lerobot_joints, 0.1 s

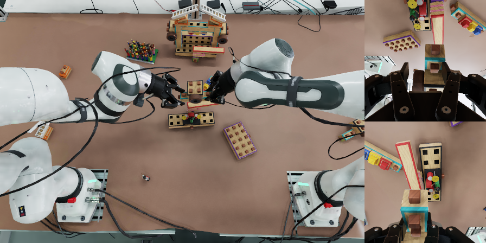R joints 50 -1 1 -135 40 154 108, 343 -37 236, 1 49 -87, -100 1 -1, 32. L joints -74 -7 27 -143 -80 151 -69, 330 68 242, -1 -73 -68, 100 0 -2, 55. Camera -49 58 1044, 33 1 -95, 1 -100 -1
{"right_j1.pos": 50.3, "right_j2.pos": -0.6, "right_j3.pos": 1.1, "right_j4.pos": -135.0, "right_j5.pos": 40.4, "right_j6.pos": 153.6, "right_j7.pos": 108.2, "right_grip.pos": 36, "left_j1.pos": -73.7, "left_j2.pos": -6.8, "left_j3.pos": 26.6, "left_j4.pos": -142.9, "left_j5.pos": -79.7, "left_j6.pos": 151.5, "left_j7.pos": -69.2, "left_grip.pos": 62}

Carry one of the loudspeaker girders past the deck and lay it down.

{"right_j1.pos": 50.3, "right_j2.pos": -0.6, "right_j3.pos": 1.1, "right_j4.pos": -135.0, "right_j5.pos": 40.4, "right_j6.pos": 153.6, "right_j7.pos": 108.2, "right_grip.pos": 0, "left_j1.pos": -74.1, "left_j2.pos": -1.8, "left_j3.pos": 27.1, "left_j4.pos": -139.5, "left_j5.pos": -83.1, "left_j6.pos": 150.2, "left_j7.pos": -64.8, "left_grip.pos": 63}
